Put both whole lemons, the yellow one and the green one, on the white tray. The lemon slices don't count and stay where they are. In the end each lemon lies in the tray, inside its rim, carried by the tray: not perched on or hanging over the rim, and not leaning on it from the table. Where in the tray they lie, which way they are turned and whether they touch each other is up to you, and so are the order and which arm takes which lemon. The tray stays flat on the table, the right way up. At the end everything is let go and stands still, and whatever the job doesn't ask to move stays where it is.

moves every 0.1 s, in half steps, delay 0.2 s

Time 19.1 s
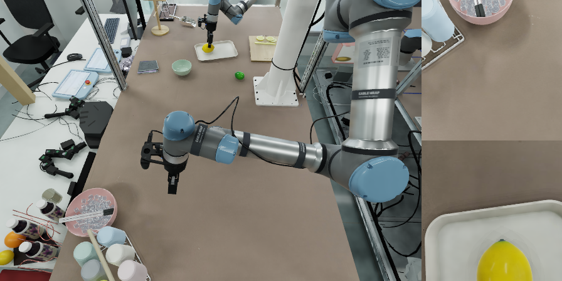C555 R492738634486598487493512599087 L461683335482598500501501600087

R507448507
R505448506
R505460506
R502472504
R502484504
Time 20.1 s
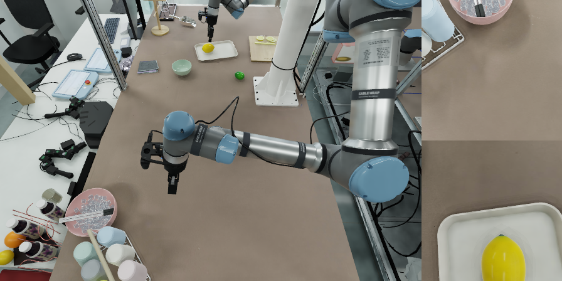C555 R493729635486598487493512599087 L461683335482598500501501600087

hold
R501502492
R506506473500506498500
R515514440502512496500
R525520403501522492500
R542526364503530490500
R559530330505538487500
R580530302505544486500
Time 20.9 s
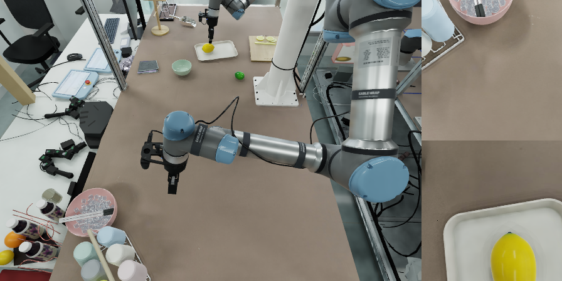C555 R495730628488599488499512599087 L461683335482598500501501600087

R604528281506548483500
R627522269506552483500
R604514322505540487500
R620506320505542489500
R634498323505542491500
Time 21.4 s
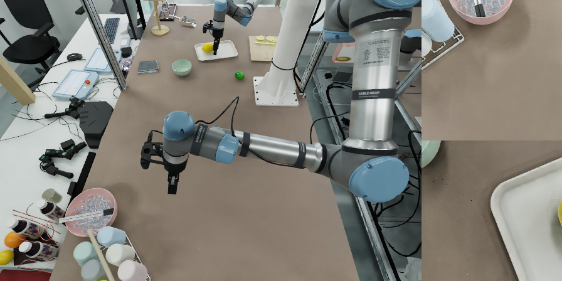C555 R508734597494600494524508597087 L461683335482598500501501600087

R654488315505546491500
R668480314505548491500
R673472325505548491500
R665466346505544493500
R649464370503538494500
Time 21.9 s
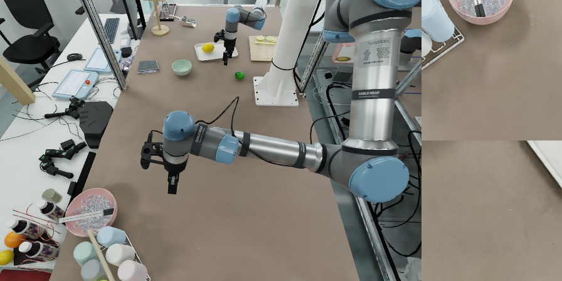C555 R527734573497600497543504590087 L461683335482598500501501600087

R625466398504532496500
R594474427502522498500
R562482452502514498500
R536490473500508500500
R519494484
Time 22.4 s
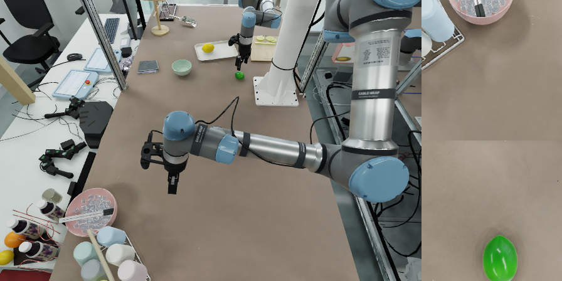C555 R548729555500600500559500580087 L461683335482598500501501600087

R509498491
R505498493
R504500496
R502500496
hold
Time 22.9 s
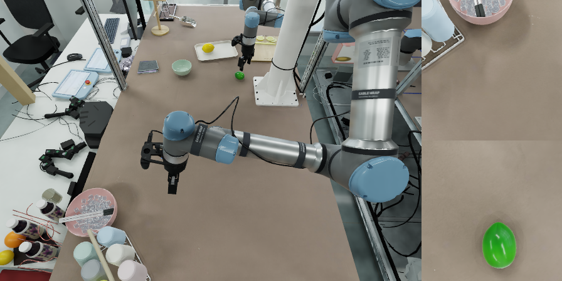C555 R551728553500600500561500579087 L461683335482598500501501600087

hold
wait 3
R496512502500500500492
R493522507500500500492
R489532509500500500492
R487538511
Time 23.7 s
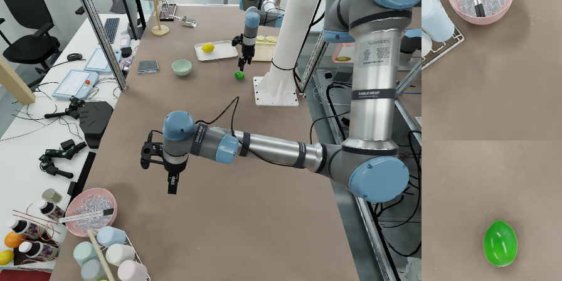C555 R551728552500600500562501579087 L461683335482598500501501600087

R487542511
R485544511
R485546513
R485546513
R485546513
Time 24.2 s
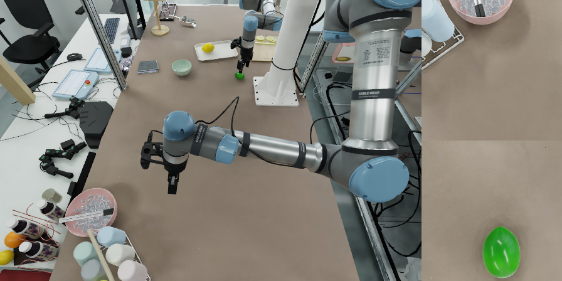C555 R549734554500600499562501579079 L461683335482598500501501600087

R483544514
R483544516
R481544516
R483544516
R483544516
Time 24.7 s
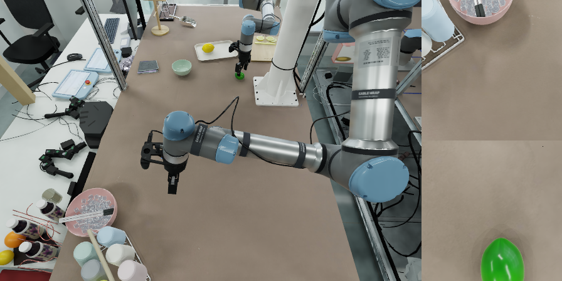C555 R547741555500600499562501579079 L461683335482598500501501600087

R487540511
R491534509
R495526507502500500460
R496520504502500500460
R498514504502500500460
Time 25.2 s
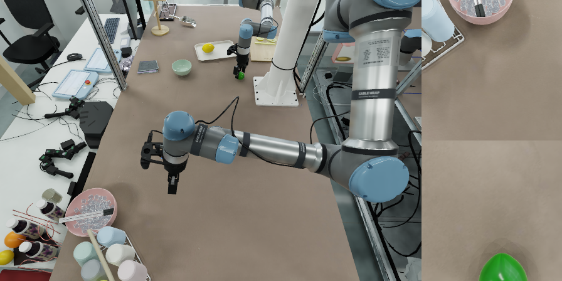C555 R545746557500600499562501579079 L461683335482598500501501600087

R498508502
R500504500500500500460
R500502500500500500467
R500490502500500500474
R500478502500500500474
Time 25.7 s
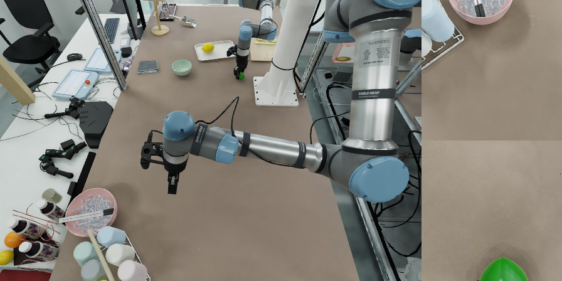C555 R545748557500600500562500579050 L461683335482598500501501600087

R500466502500500500474
R500456502
R498452502
R500450502
R500450502
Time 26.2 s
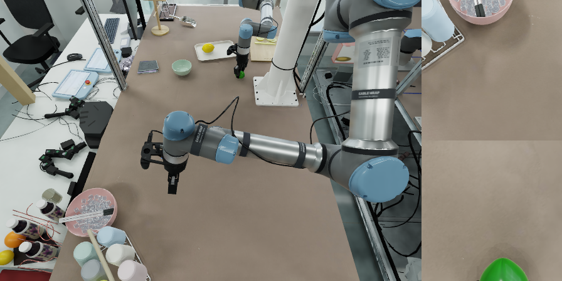C555 R545745557500600500562500579050 L461683335482598500501501600087

R500450500
R500448500
R500448500
R500460500
R500472500
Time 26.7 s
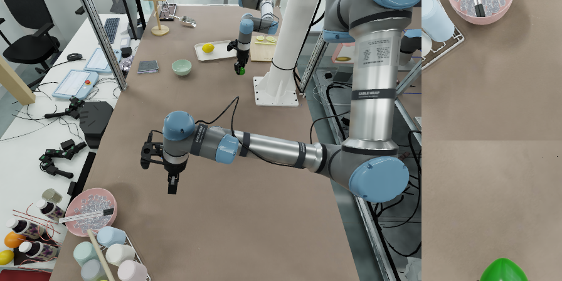C555 R545738557500600500562500579050 L461683335482598500501501600087

R500484500
R498490500
R498494500
hold
hold
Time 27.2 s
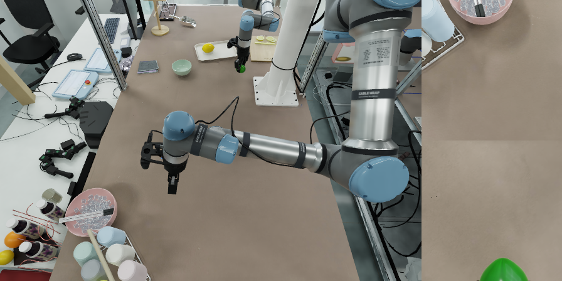C555 R545734557500600500562500579050 L461683335482598500501501600087

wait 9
R488506521
R455518576
R412530659502500500490
R374536751
R392528721
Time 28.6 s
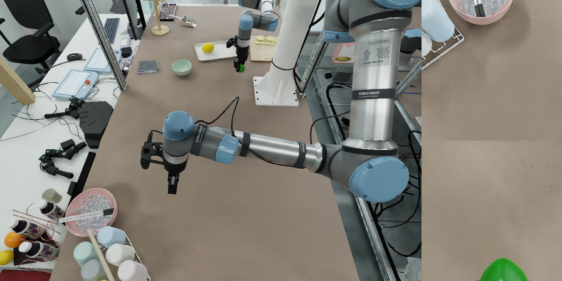C555 R541735562500600500561500579050 L461683335482598500501501600087

R385516778
R421506710
R421494758
R448490696
R453478731
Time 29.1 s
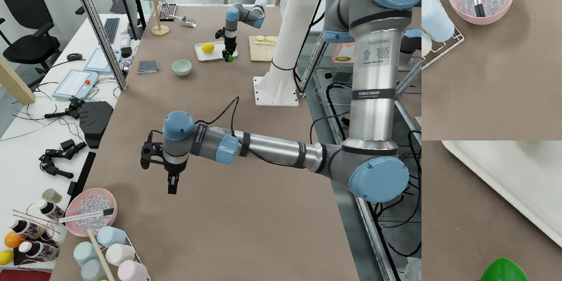C555 R526739595500600501562499579050 L461683335482598500501501600087

R467470732
R477468705498500500490
R488474650
R494480591
R498488548
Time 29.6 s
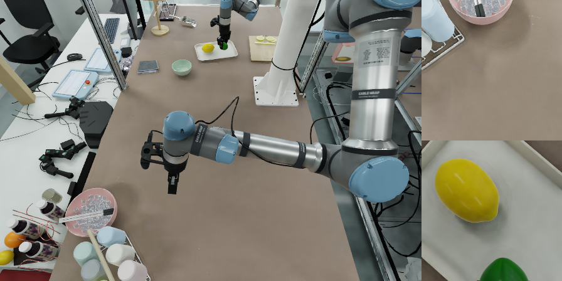C555 R519736629500600501562499579050 L461683335482598500501501600087

R500494522
R501496510
R500498504
hold
hold
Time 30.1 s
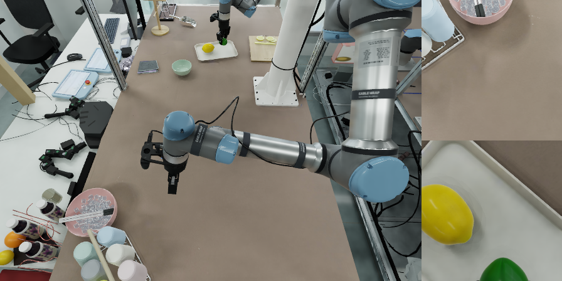C555 R519735638500600500562500579050 L461683335482598500501501600087

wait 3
R500510498
R500520498
R500530498
R500538500
R500542500
R500544500
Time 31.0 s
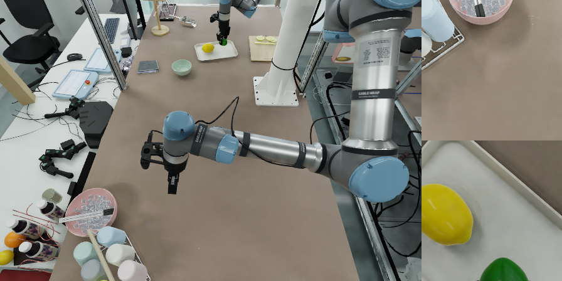C555 R519736637500600500561500579050 L461683335482598500501501600087

R500544500
R500544500
R500540500
R500536500
R500530502
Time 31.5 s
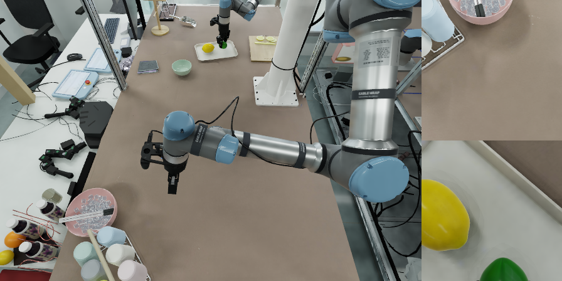C555 R519742637500600500561500579050 L461683335482598500501501600087

R500524502
R500518502500500500527
R500514500500500500527
R500510500500500500527
R500506500500500500527
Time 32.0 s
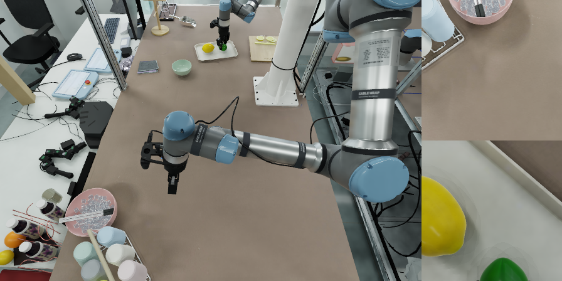C555 R519746637500600500561500579050 L461683335482598500501501600087

R500496500500500500526
R500484500500500500511
R500474500
R500466502
R500462504
